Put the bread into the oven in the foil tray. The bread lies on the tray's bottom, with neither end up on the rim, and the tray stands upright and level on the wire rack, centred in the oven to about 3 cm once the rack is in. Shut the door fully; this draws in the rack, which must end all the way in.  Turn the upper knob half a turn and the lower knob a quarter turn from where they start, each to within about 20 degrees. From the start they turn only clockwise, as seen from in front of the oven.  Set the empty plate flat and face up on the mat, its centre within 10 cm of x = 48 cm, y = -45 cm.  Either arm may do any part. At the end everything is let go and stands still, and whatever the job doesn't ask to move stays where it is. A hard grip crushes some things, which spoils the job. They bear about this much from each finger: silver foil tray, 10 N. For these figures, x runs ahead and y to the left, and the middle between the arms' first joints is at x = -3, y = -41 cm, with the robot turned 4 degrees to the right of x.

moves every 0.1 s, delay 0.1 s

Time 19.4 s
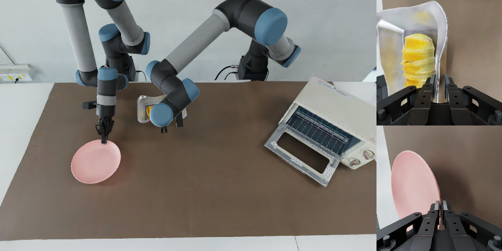C556 R413709369488572432512569571004 L475705398494584554511554417013

R500487501 L500490499
R500493501 L500495499
R500496501 L500498499
R500497500
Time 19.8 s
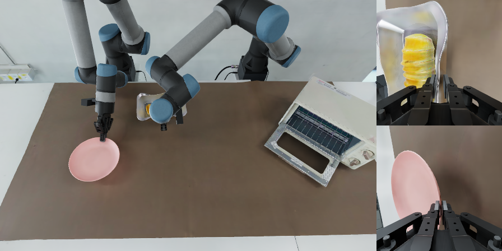C556 R413705369487571431512570570004 L475702398493585553510553416013

R500498500
hold
hold
hold
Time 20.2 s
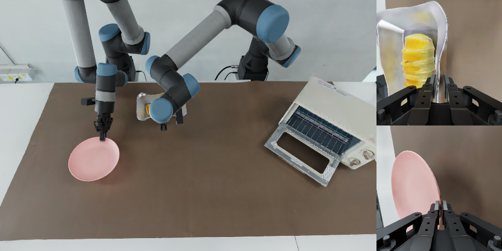C556 R413704369487571431512571570004 L475702398493585553510553416013

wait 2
L509499496499502500500
L518497492499503500500
R508496503500499499496 L531494486498506500500
R516493507 L543493481498507500500
R528489512500496500496 L557491474498510500500
R537487515500495500496 L568491468498512500500
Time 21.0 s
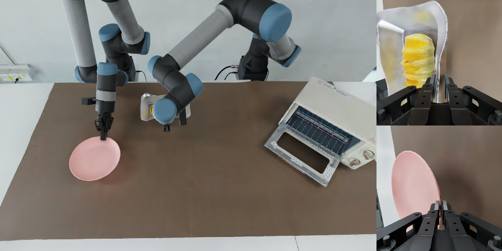C556 R414704370488571430512571570004 L480701395496585552507552415013

R549486520500491500496 L578491463498514500500
R558486524500489500496 L585491460499515500500
R567488528500485500496 L589492458499516500500
R573491530500482500496 L592492457500516500500
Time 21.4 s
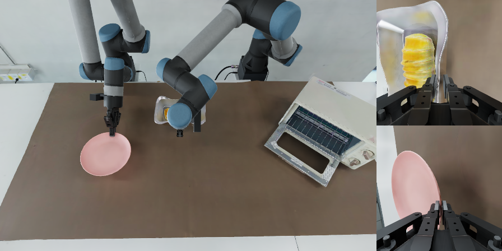C556 R425700374492571430507571571004 L497699386501586550497550414013

R578494532500479500496 L593492456500516500500
R580497533500477500496 L594492455500516500500
R582499534500475500496 L594492455500516500500
R583500535500474500496 L594492455500517500500
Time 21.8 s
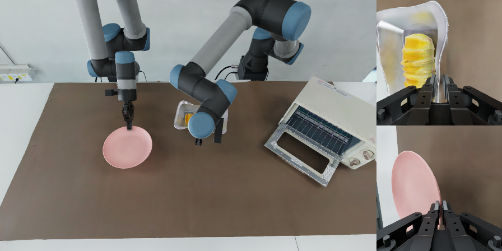C556 R443699381504571430495570571004 L519697376508586550485550415013

R583500535500474499496 L594493455500517500500
R583500535500474499496 L594494455500517500500
R583500535500474499496 L595496455501517499500
R582500535500474500496 L595496455501517499500
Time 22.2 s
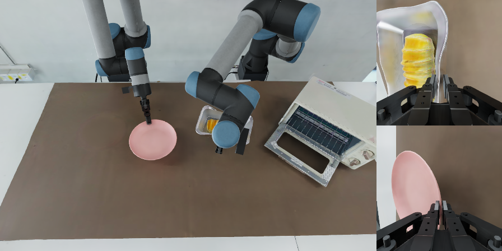C556 R466699390521571433479570568004 L543694363516587547472550418013

R577501532500476500496 L595497455501517499500
R571502530500477500496 L595497455501517500500
R563502526500480500496 L595497456501516500500
R555503523500482500496 L594497456501516500500
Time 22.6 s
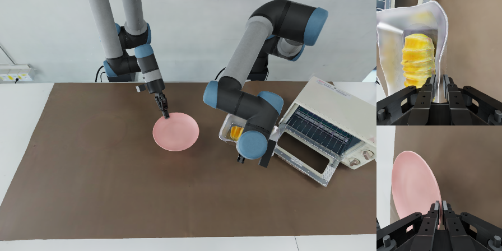C556 R482699396533571437467571563004 L562693353522587545462550422013

R540502516500487500496 L594498459501516500500
R526502511500492500496 L593498462501515500500
R515502506500496500496 L590499469501514499500
R507502503 L587500475501512499500
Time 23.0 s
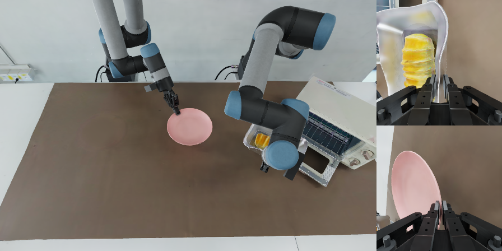C556 R493699400540571441460571558004 L584691343527587542452550428013

R504502501 L578501484501510499500
R502502500 L571502491500508500500
L560504498500505500500
L551504503500504500500
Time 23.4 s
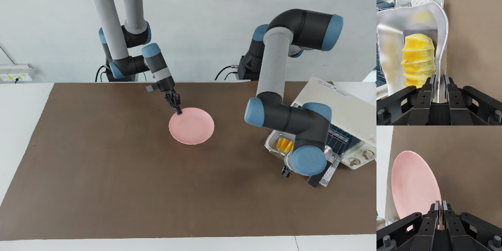C556 R494699401540571442459571558004 L603691338532586539446550433013

L536502504
L524501503
L514501502
L508500501
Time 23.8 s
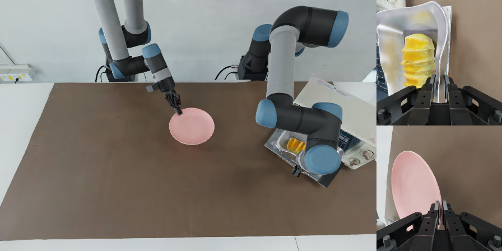C556 R494699401540571442459571558004 L612691338533586539444550435013

L505500501
L504500501
L503500501
L502500501
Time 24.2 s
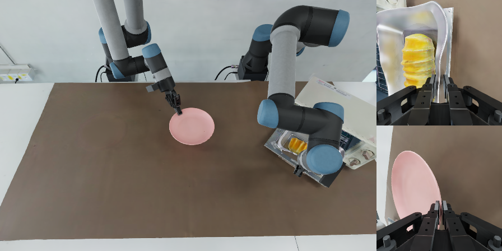C556 R494699401540571442459571558004 L613692338533586538444551435013

hold
hold
hold
hold
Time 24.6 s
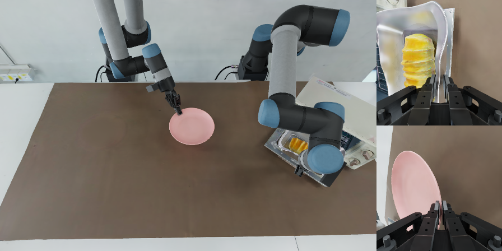C556 R494699401540571442459571558004 L614692339533586538444550435013

hold
R500507500 L503500504
R500515500 L507500509501500499500
R500526500 L513499517502501498500
R500536500 L519499523503501497500
R499542501 L524499530503501497500
R499545501 L528499534503501498500
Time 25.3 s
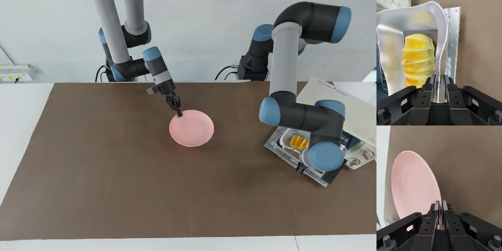C556 R494704401541570442460571558004 L616691342534585539444552435013

R499542501 L531499537
R500538501 L533499538
R500531501 L533499539
R500525501 L534500539
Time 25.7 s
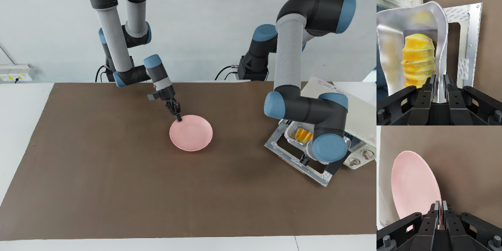C556 R494714401540570442460571558004 L623691350535584541444554437013

R500517500501499500514 L533500538
R500511500501499500514 L531501537
R500507500500499500514 L528503532
R501504500500500500514 L524505528
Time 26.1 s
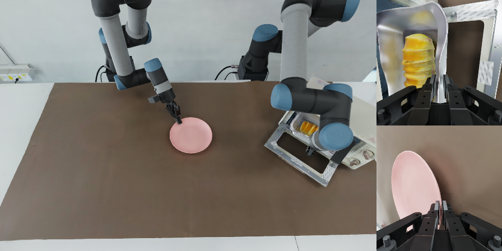C556 R494718401541571442459571558007 L631691359535584541444554437013

R501503500500500500508 L519508522
R501502500 L514510517
R497496505 L509511511
R494490509 L506511507
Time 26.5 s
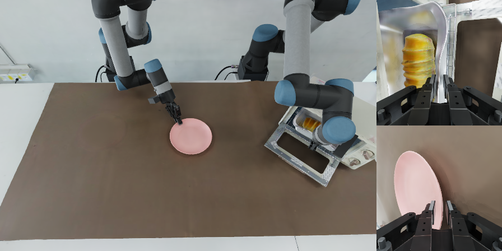C556 R494719401541571442459571558018 L636693365535584541444554437013

R487480516 L503508504
R482471520 L502506502
R474461523 L501503501500500499517
R469454525 L501502500500500499517
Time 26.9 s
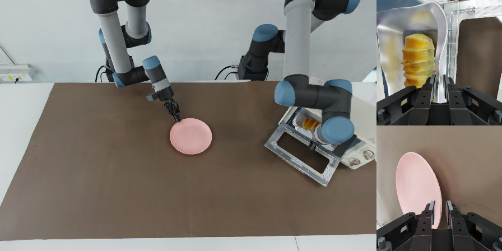C556 R491715404541571442459571558018 L637695366535584541444554437013

R462447524 L501501500500500499517
R458443523 L500501500500500500517
R456442522 L500501500500500500509
R455442520
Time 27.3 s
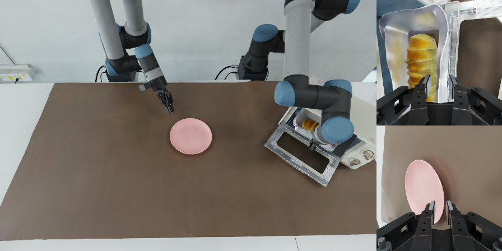C556 R483704409541571442459571558018 L638695366536584541445554437030

R459448518 L497494497
R463454516 L495488494
R474467512 L489479488
R483479509 L484472483
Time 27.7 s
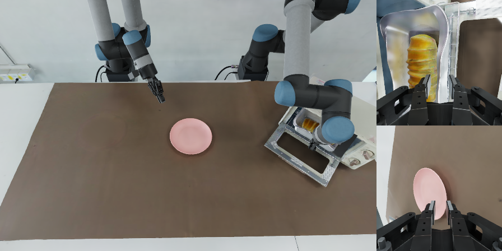C556 R472690413541571442459571558018 L637693365536584541445554437030

R491488506 L475472476501500500500
R495494504 L467475470502500499500
R497497503 L455486471505500496540
R498499502 L445497474508500494540
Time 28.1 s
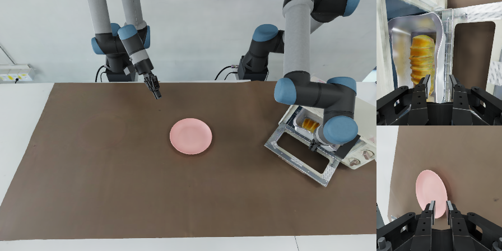C556 R470687414541571442459571558018 L633687361536584541445555437030

L434511485512501490540
L426521495516501487540
L423528506518501485540
L422532513520501483533
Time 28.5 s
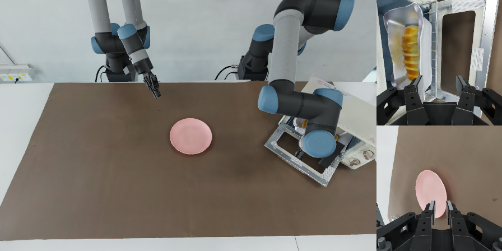C556 R470687415541571442459571558018 L618688356542577548449564442060

L430531516518500484518
L437528516517500485515
L455521512512500490510
L470514508508500493500
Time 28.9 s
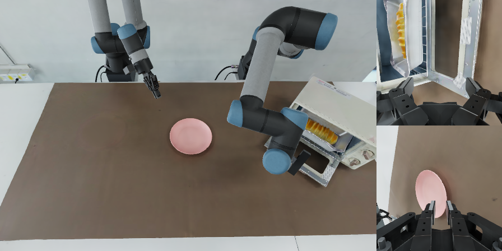C556 R470687415541571442459571558018 L600696360552561559460579454085

L483508505505500496500
L491505503503500498500
L495503501
L497502501
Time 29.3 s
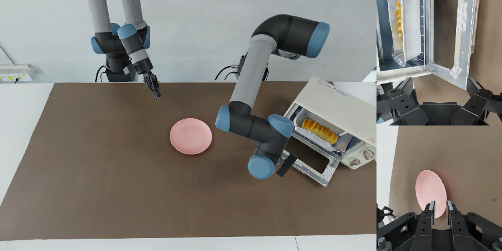C556 R470687415541571442459571558018 L596697361554558561462582457085

L498502500
L498501500
hold
hold
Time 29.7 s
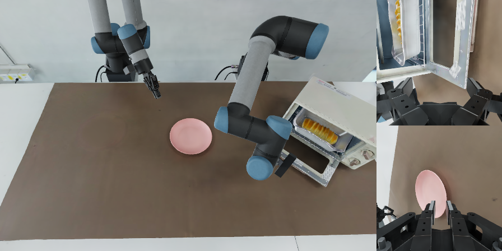C556 R470687415541571442459571558018 L596698362554557562462582457085

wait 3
L503509502
L504517504
L507530507
L509539509
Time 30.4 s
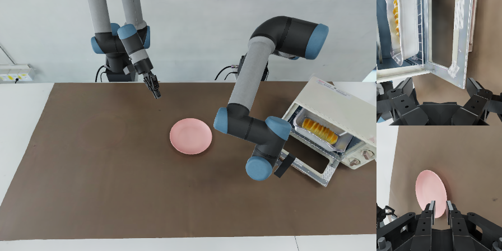C556 R470687415541571442459571558018 L596699362554557562462582457085

L512541512
L515540515
L518531518
L520522520
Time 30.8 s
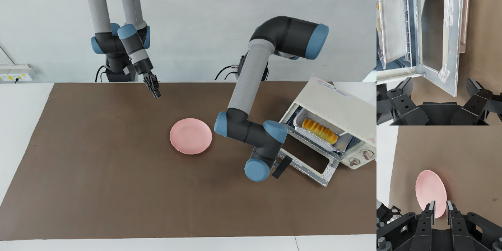C556 R470687415541571442459571558018 L598709364554557562462582457085

L520510521
L520501520
L517490517
L515482513
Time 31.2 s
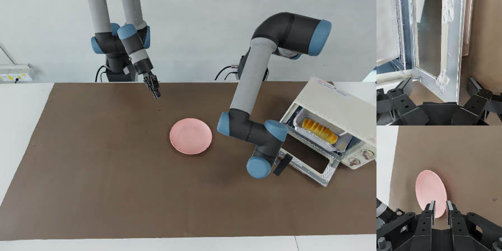C556 R470687415541571442459571558018 L602713369555557562462582458085

L511472509
L509465507
L508456506
L509450507501501499500
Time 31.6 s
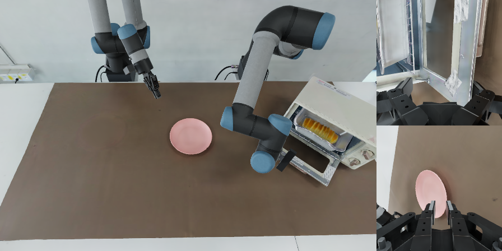C556 R470687415541571442459571558018 L604707372555557562462582458085

L511445510502501498500
L514441513503501497500
L517440517504500496500
L520441520505500495500
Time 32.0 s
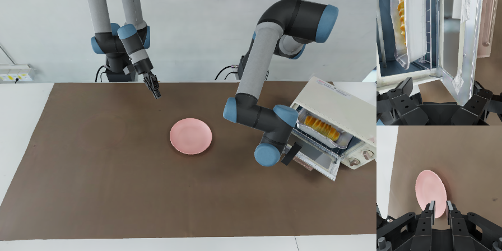C556 R470687415541571442459571558018 L606696374556555562463584459085

L523445523506500495500
L525449525506500494500
L525456525506500494500
L525462526506500494500
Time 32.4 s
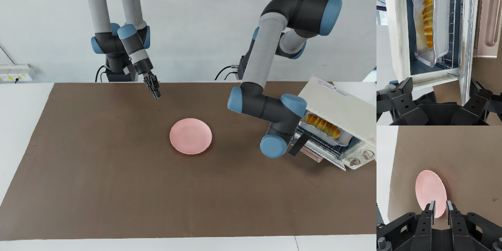C556 R470687415541571442459571558018 L611684379558549565467587464085

L524469525506499494500
L523474524505499495500
L522479523504499496500
L522482523503500497500
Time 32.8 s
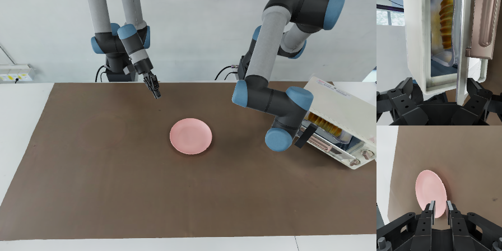C556 R470687415541571442459571558018 L616676385560543567471590468085

L520486520
L518488518
L513491513
L509494509
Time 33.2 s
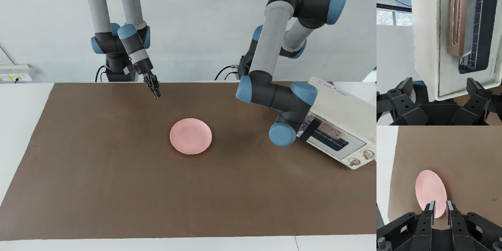C556 R470687415541571442459571558018 L620673389561540568473591470085

L501495497
L493495485501500501500
L493496468504503502500
L494498453507506503500
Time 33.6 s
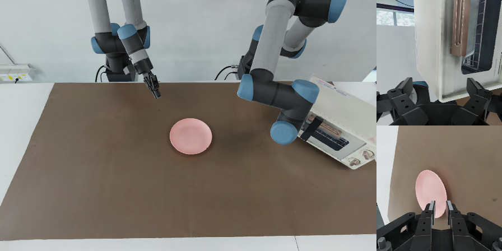C556 R470687415541571442459571558018 L620672389561540568473592470085

L509502441514511504500
L525506433519516506500
L544510430524520507460
L559512429528523508460
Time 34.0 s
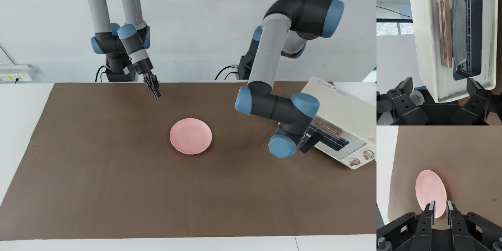C556 R470687415541571442459571558018 L621672376566536566468593482085

L569515430529524509460
L575516431530525509490
L576519434528523508460
L576520437526522508470
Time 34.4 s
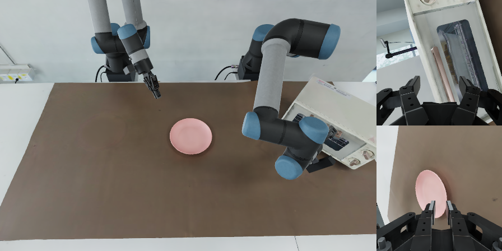C556 R470687415541571442459571558018 L635675359576526559461591510055

L573522442523519507484
L570523447520517506487
L562522455517513505492
L554521462514511504500
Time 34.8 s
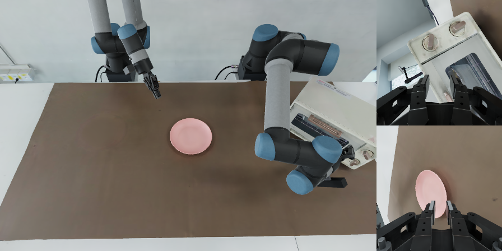C556 R470687415541571442459571558018 L652680344584520550460585535033

L539515474510507502500
L526510484506505501500
L516506491503502500500
L509503496
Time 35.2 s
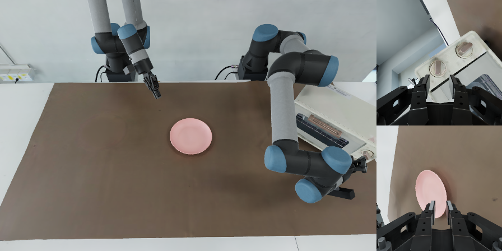C556 R470687415541571442459571558018 L662684336587517546461580545032

L506502498
L504501500
L503500500
L502500501
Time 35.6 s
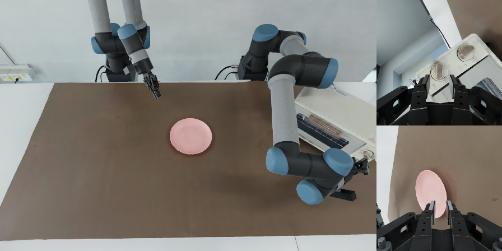C556 R470687415541571442459571558018 L663685336588517545461580546032

hold
hold
hold
hold
hold
